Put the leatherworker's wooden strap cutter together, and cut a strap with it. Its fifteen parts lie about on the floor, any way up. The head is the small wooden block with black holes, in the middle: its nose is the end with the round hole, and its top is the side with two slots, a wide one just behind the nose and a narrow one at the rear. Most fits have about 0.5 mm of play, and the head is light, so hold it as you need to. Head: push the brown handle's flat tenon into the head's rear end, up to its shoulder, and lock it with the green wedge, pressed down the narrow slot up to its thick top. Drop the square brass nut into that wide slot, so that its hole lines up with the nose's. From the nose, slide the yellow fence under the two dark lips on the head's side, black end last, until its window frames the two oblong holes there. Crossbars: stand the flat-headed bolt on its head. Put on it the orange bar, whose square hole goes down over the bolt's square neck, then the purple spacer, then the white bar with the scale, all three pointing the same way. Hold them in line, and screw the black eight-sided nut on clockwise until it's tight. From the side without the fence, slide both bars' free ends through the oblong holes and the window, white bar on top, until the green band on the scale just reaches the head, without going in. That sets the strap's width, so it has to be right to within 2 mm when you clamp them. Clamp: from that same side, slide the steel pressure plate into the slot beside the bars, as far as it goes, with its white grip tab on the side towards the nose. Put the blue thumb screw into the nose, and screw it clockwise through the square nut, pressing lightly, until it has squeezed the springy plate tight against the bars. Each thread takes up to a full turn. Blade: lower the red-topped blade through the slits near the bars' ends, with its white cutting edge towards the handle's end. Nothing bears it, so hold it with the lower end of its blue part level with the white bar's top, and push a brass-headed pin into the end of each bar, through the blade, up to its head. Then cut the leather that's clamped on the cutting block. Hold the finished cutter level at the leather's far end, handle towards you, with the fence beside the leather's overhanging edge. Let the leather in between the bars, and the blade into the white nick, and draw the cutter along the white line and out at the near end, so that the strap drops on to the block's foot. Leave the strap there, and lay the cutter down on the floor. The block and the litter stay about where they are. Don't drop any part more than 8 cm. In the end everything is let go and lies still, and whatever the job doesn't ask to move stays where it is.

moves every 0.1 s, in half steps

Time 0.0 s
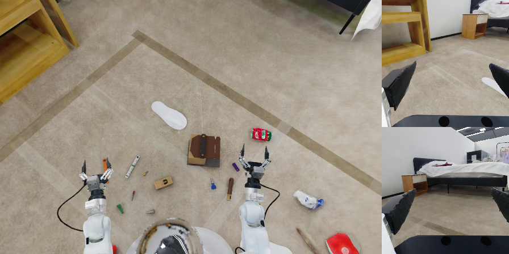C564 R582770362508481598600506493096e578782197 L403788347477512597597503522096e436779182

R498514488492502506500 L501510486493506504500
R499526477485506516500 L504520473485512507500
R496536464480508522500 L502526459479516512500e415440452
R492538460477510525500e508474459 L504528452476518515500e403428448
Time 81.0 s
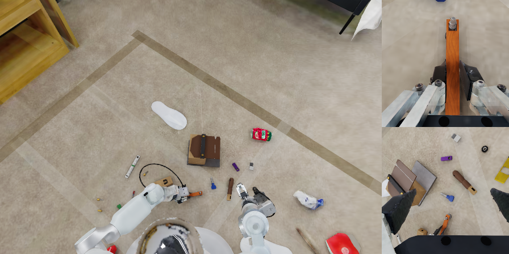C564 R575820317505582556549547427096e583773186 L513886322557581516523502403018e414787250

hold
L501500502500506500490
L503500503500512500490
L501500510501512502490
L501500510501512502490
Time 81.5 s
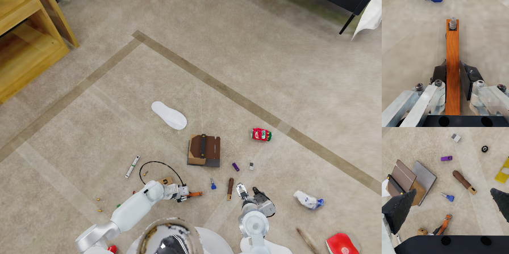C564 R575820317505582556549547427096e583773186 L513886322558581511516502401018e415786253

L504500507500514500490
L502500509500514500490
L502500509500514500490
L502502509500512500490
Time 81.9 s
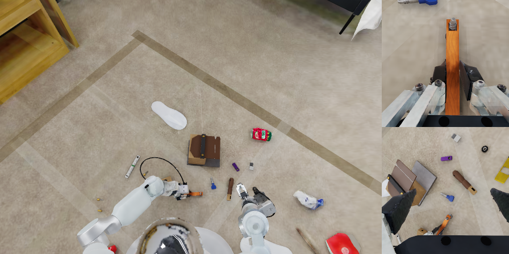C564 R575820317505582556549547427096e583773186 L513886324559581505506502400018e416785258

L502502509500512500490
L501502507501514502490
L499502508501514502490
L502500509500514500490
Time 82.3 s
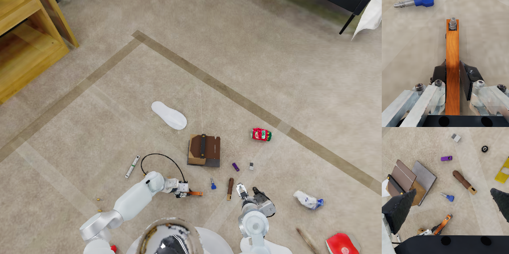C564 R575820317505582556549547427096e583773186 L513886325559581500496502400018e418784263

L502502509500512500490
L502502509500512500490
L501502507500514500490
L499502508501514502490
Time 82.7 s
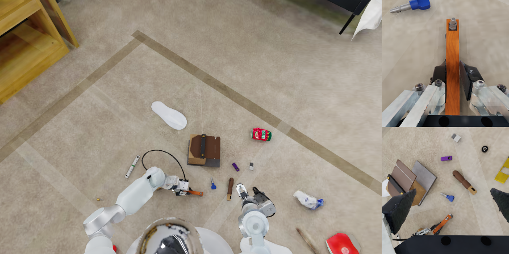C564 R575820317505582556549547427096e583773186 L513886326559580494487502401018e421782269

L499502508501512502490
L501502507500512500490
L502500509500514500490
L501500510501514502490
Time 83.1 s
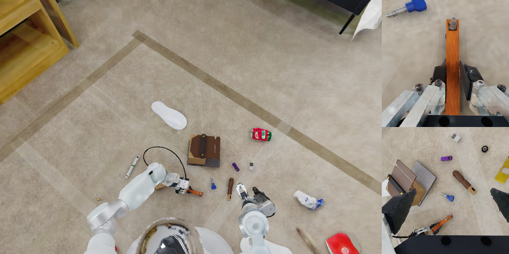C564 R575820317505582556549547427096e583773186 L514886327558580488477502403018e424781274

L501500510501512502490
L501502507500512500490
L501502507500514500490
L499502508498514501490e523482536
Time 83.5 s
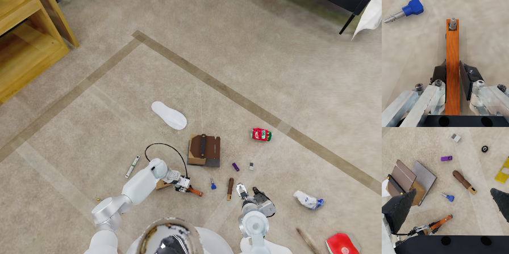C564 R575820317505582556549547427096e583773186 L514886329557580483468502405018e428779279

L499502508500512503490e523482536
L498504510501512502490
L498502504500508500490
L498502504
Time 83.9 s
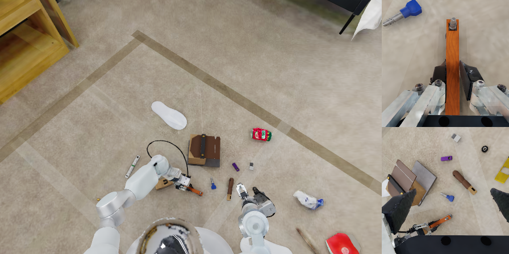C564 R575820317505582556549547427096e583773186 L514886330556580479462502408018e432776283

hold
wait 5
L503500500
hold
hold
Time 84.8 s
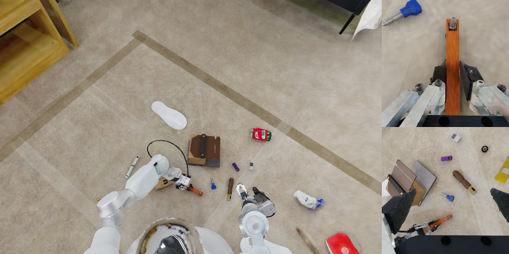C564 R575820317505582556549547427096e583773186 L514886330555581479462502408018e432776284

hold
hold
hold
L498502501
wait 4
L500504500
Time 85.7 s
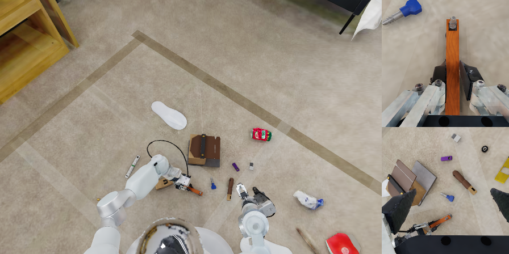C564 R575820317505582556549547427096e583773186 L514887330555580479462502408018e433776284

L500506500
L498510501
L497514500
L493512498
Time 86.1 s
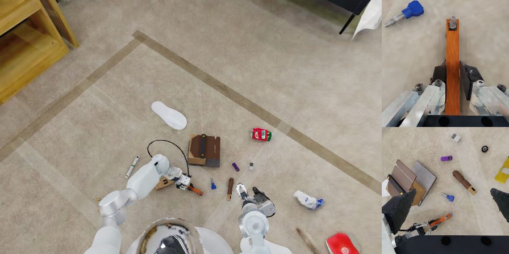C564 R575820317505582556549547427096e583773186 L515887331556580479461503408018e434776284

L492510496
L490510495
L490510495
L490510495
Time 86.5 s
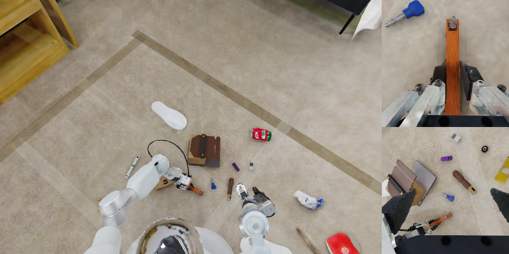C564 R575820317505582556549547427096e583773186 L515887331556580479462503408018e434776284

L490510495
L490508495
L495504497
L495504497
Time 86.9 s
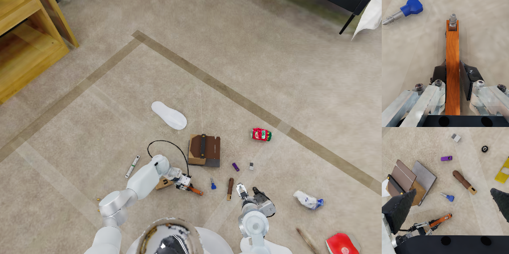C564 R575820317505582556549547427096e583773186 L515888331556580479462503408018e434776284

L496504498
L496504498
L496504498
L496504498
L496504498
L496504498
L496504498
L496504498
L496504498
L496498498502500506490
L496494498505500512490
L499490498506502513490
L504486499506502510490
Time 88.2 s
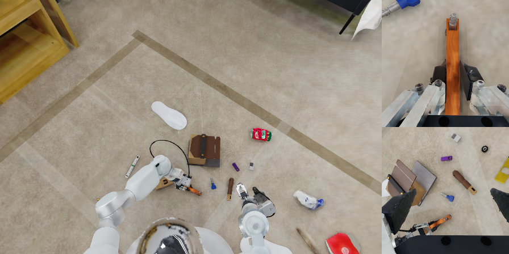C564 R575820317505582556549547427096e583773186 L512887330549585482462502407018e431776283

L508486501
L511488501
L514490504
L514490504
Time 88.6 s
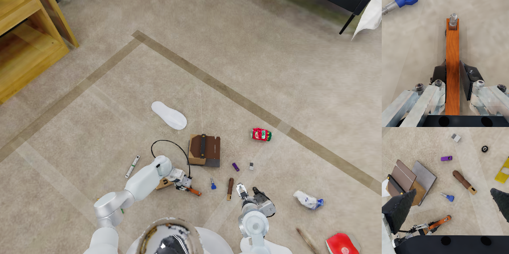C564 R575820317505582556549547427096e583773186 L512887330547586482462502408018e429776283

L514490504
L514490504
L511492504
L510494505
L505496503
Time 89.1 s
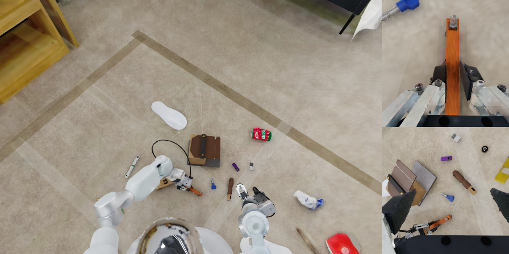C564 R575820317505582556549547427096e583773186 L513886330548586482461502408018e430776283

L503498503
hold
hold
L499500498500494500490
L499500496500488500490
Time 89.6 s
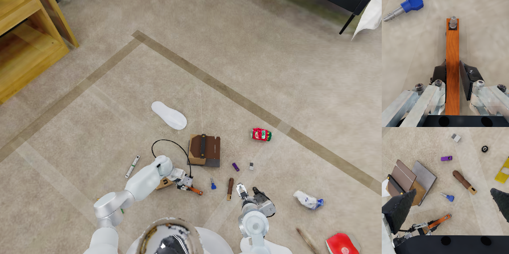C564 R575820317505582556549547427096e583773186 L513886331548586484464503407018e429776282

L499502490500486500490
L501500489500488500490
L501498489499488498490
L502500490499486498490
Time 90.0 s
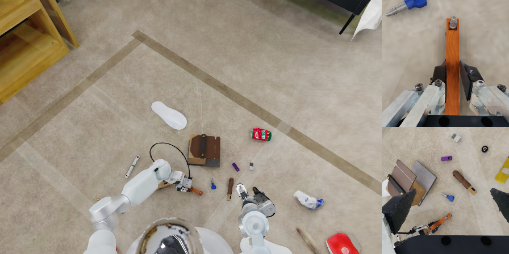C564 R575820317505582556549547427096e583773186 L513886329550586489474503404018e424778278

L499502490500486500490
L501500489500488500490
L501498489500488500490
L502500490500488500490
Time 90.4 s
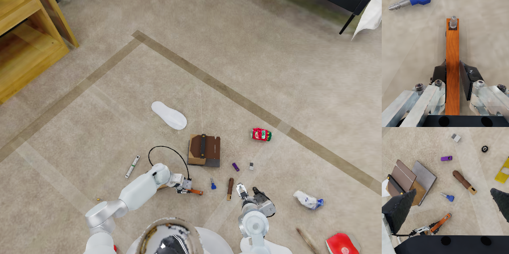C564 R575820317505582556549547427096e583773186 L513886328550586494483503401018e421780273

L501500489499488498490
L501500489499486498490
L499502490500486500490
L501500489500488500490e484502485
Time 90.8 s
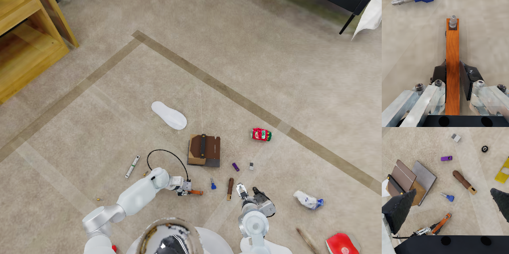C564 R575820317505582556549547427096e583773186 L513886327551586499492503400018e419781269

L501498489499488498490e484500485
L498502488498488501490
L500502487498488501490
L501500489500488500490
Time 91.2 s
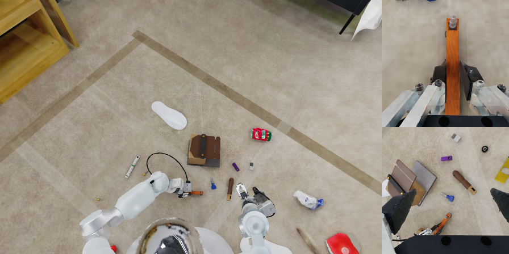C564 R575820317505582556549547427096e583773186 L513886325551586504503503400018e416782265

L499500490500486500490
L501500489499486498490
L501500489499488498490
L499500490500488500490
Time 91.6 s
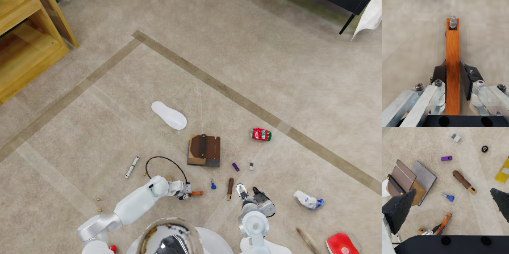C564 R575820317505582556549547427096e583773186 L513886324550586509513503401018e415784260

L499500490500486500490
L501500489500486500490
L501500489500488500490
L501500489499488498490
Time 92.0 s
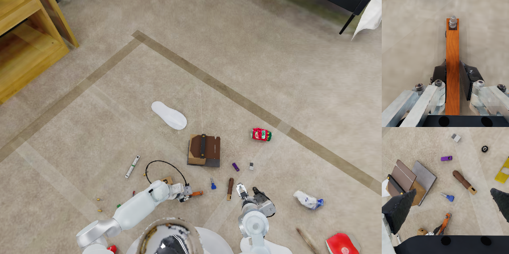C564 R575820317505582556549547427096e583773186 L513886323549586513521503402018e414785256

L499500490499486498490
L497502490500486500490
L501502489500488500490
L501500489498488501490
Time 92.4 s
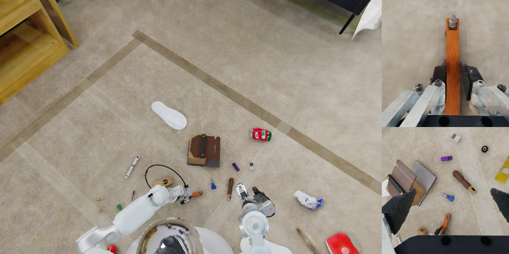C564 R575820317505582556549547427096e583773186 L513886321547586519532503405018e414787250

L502500490500486500490
L505498490500486497490
L504500489499494498490
L503498495
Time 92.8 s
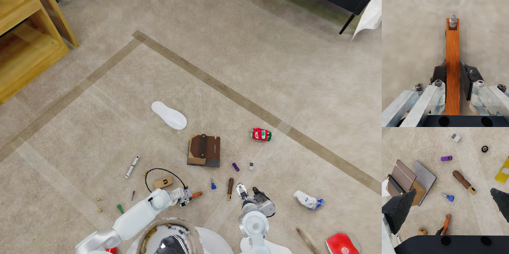C564 R575820317505582556549547427096e583773186 L513886320547586522538503408018e415788246

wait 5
L502500499
hold
hold
hold
hold
L502506499
L500510500
L499512498
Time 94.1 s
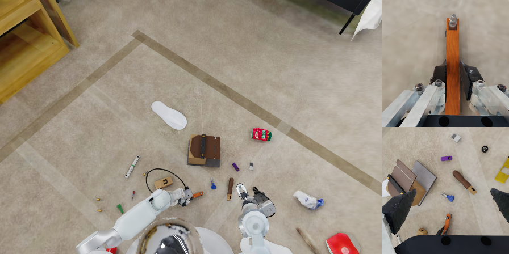C564 R575820317505582556549547427096e583773186 L514887320547586522538503407018e415788246

L496512501
L498508501
L496506501
L497504503
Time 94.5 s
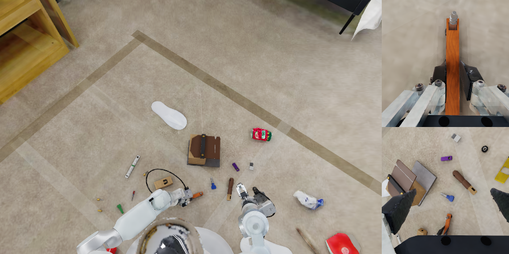C564 R575820317505582556549547427096e583773186 L514888320547586522538503407018e416788246

L496504501
L496502501
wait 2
L497498500498498504490
L497492500495498507490
L504484502497500505490
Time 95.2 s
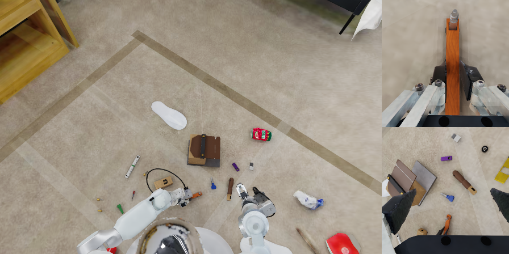C564 R575820317505582556549547427096e583773186 L512888319543588520539502408018e416788247

L508480504498502507490
L507488499
L508492501
L504498499
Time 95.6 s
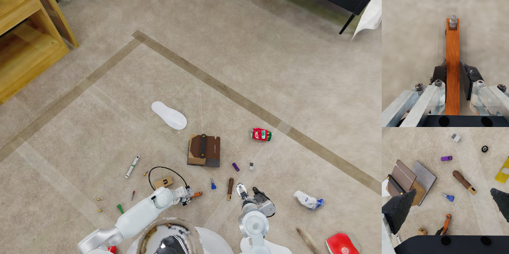C564 R575820317505582556549547427096e583773186 L513886320541589520538503408018e417788248

hold
hold
L503498500499506498490
L503500503499510498490
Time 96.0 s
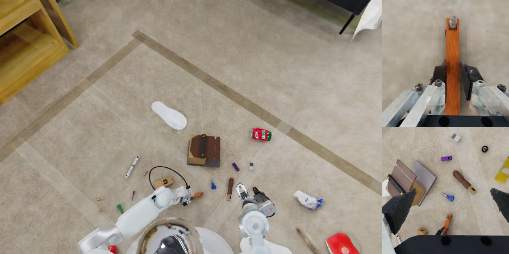C564 R575820317505582556549547427096e583773186 L514886319543589518536502407018e416787249

L496502511501512502490
L494504508501514502490
L495502507500514500490
L494504508500512500490
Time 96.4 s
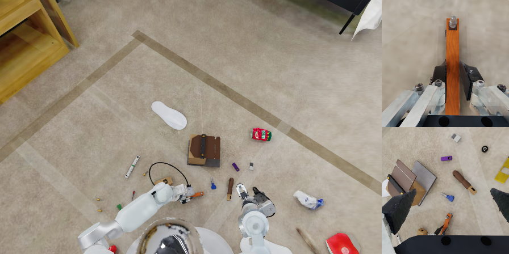C564 R575820317505582556549547427096e583773186 L514885321544589514526502404018e416786255

L495504507501512502490
L495504507500514503490
L497502505498514501490
L498502510500512500490
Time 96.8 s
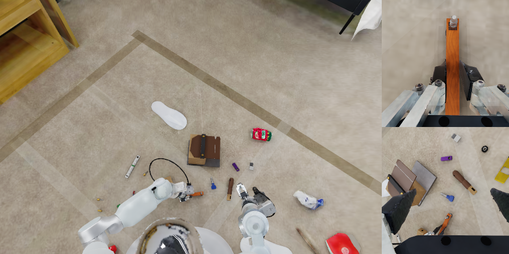C564 R575820317505582556549547427096e583773186 L513886323545589510517502401018e416784260

L500502506500514500490
L500502506500514500490
L499502508500512500490
L498502507500512500490
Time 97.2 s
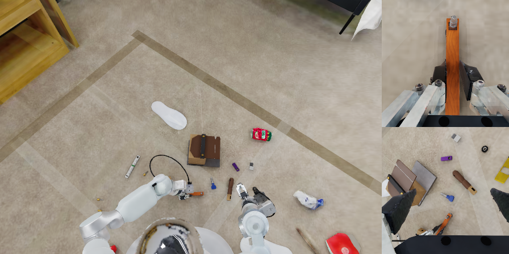C564 R575820317505582556549547427096e583773186 L513886324546589505507502400018e417783265

L498502507501514502490
L498502507501514502490
L501500507500514500490
L500502506498512501490
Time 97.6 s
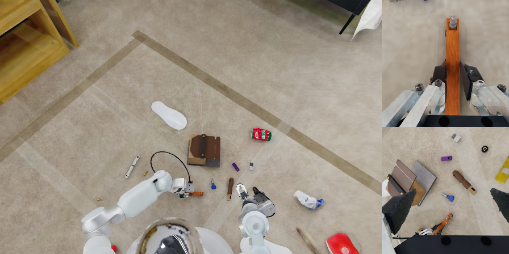C564 R575820317505582556549547427096e583773186 L513886325546589501497502400018e418781269

L499502508498512501490
L501502507500514500490
L498502510500514500490
L498502507500512500490
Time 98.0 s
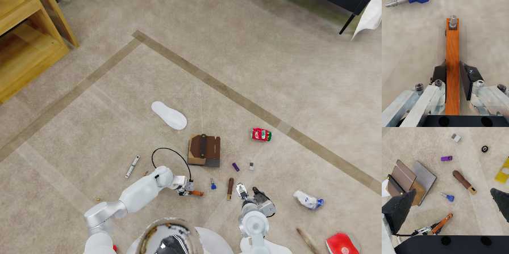C564 R575820317505582556549547427096e583773186 L514886327546589496487502401018e420779274

L498502507501512502490
L498502504501514502490
L501502507500514500490
L499502508498512501490
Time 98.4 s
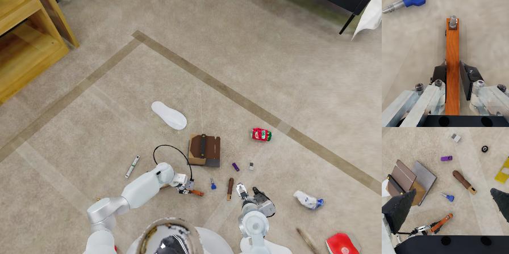C564 R575820317505582556549547427096e583773186 L514886328545589491477502403018e423778278

L496502508498512501490
L498502507500514500490
L496502508500512500490
L498502507500512500490
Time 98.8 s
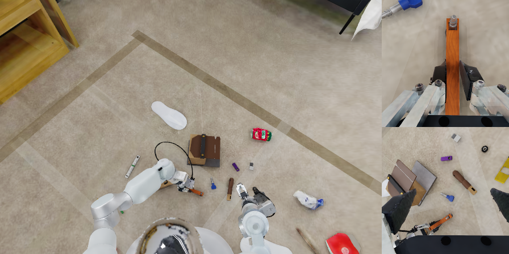C564 R575820317505582556549547427096e583773186 L514886329544589487468502405018e427776282

L498502507501514502490
L498502507501514502490
L501502507500512500490
L498502507498512501490
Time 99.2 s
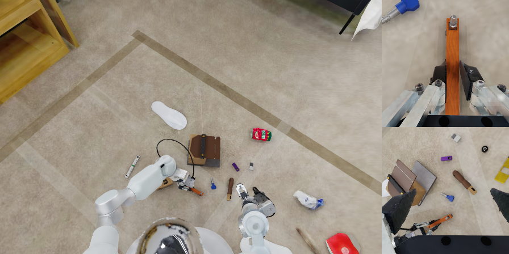C564 R575820317505582556549547427096e583773186 L514886330543589483458503409018e431774285

L498502507498512501490
L498502510500512500490
L496502508500514500490
L495502507500514503490e524482525
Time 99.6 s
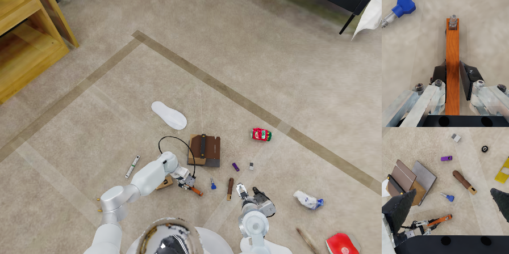C564 R575820317505582556549547427096e583773186 L514886332541589478449502414018e435773289

L498502507501506502490
L497504503
L496504498
hold
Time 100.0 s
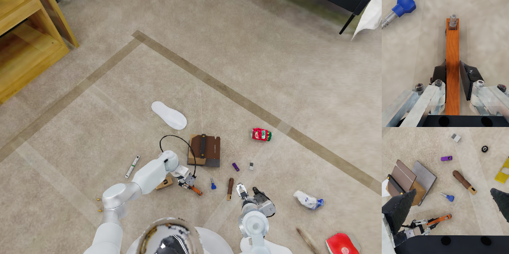C564 R575820317505582556549547427096e583773186 L514886333540589478448503415018e436771291

hold
hold
hold
L500500497
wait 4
L501500502
L500502503
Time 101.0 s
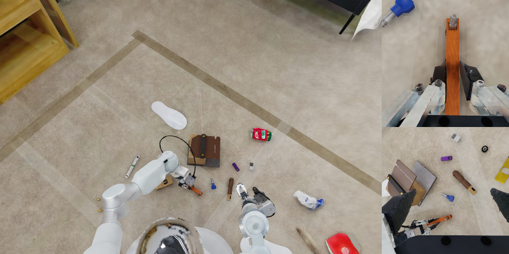C564 R575820317505582556549547427096e583773186 L514886332540589478448503415018e436771290

hold
hold
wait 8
L498504501
L498508501
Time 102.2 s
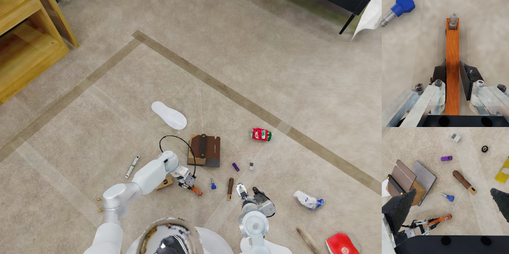C564 R575820317505582556549547427096e583773186 L514887333540589478448503415018e437771291

L498510501
L500510500
L499508498
L499504498
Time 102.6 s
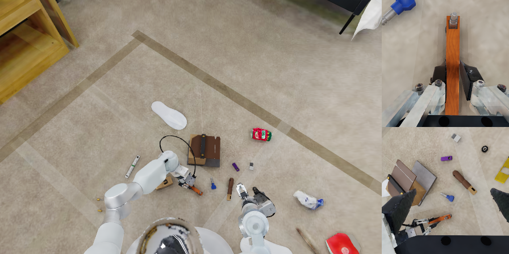C564 R575820317505582556549547427096e583773186 L514888333540589478448503415018e438771291

L497504497
L497504497
L497504497
L497504497
L497504497
L497504497
L497504497
L497504497
L497504497
L497504497
L497504497
L497496497
L497488497
L499488496
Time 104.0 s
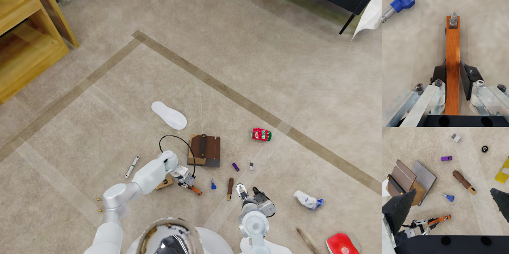C564 R575820317505582556549547427096e583773186 L513887333540589479448503414018e437771291

L505492496
L506496498
L504496499
L504496499
L504496499
L504498499
L504498499
hold
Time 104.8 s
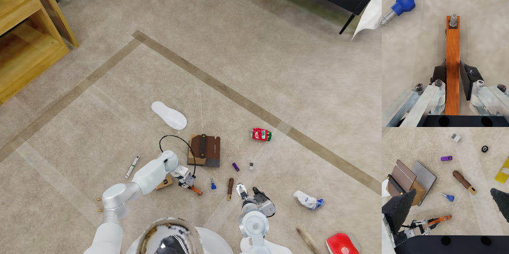C564 R575820317505582556549547427096e583773186 L514886333540589478448503415018e436771290

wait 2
L499500496500492503490
L496500493501482507490
L493500485503472510490
L494498481506470510490
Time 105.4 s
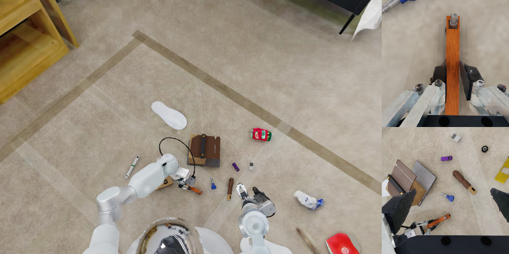C564 R575820317505582556549547427096e583773186 L512886332537592486463501407018e430773287

L499496477504468505490
L505496478501466502490
L497500479500466500490
L500498479500466497490
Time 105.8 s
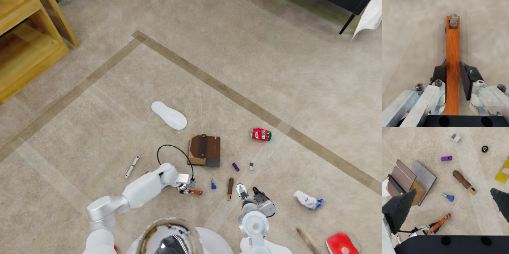C564 R575820317505582556549547427096e583773186 L511886328537593497487502401018e421777278

L497498479499464498490
L502498477500464500490
L505498478502464499490
L503498476499466498490
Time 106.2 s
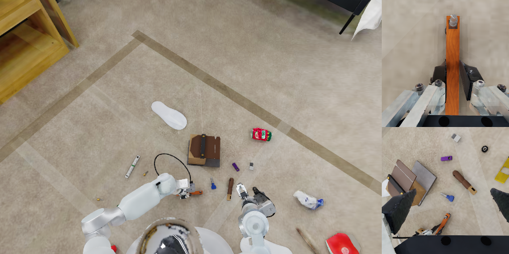C564 R575820317505582556549547427096e583773186 L511886324537593507514502401018e418782266

L502500477499464498490
L504498483502464499490
L507500478499464498490
L510500481500466494490
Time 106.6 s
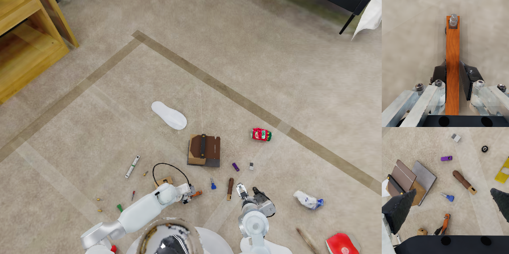C564 R575820317505582556549547427096e583773186 L512886321535592517539502408018e418786255

L507500486500480500490
L503502485497480505490e449436619
L499500493499474508490e459444609
L488510486499482508490e477462572
